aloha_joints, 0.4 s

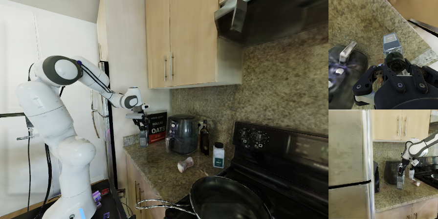R joints 22 -19 2 -142 5 140 -14, 460 214 247, 26 16 -95, -55 83 -1, 51. Camera 27 -647 530, 61 78 -14, 79 -61 -2
[0.380, -0.336, 0.043, -2.477, 0.083, 2.451, -0.251, 0.57]

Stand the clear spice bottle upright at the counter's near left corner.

[0.404, -0.188, 0.135, -2.325, 0.053, 2.444, -0.128, 0.11]
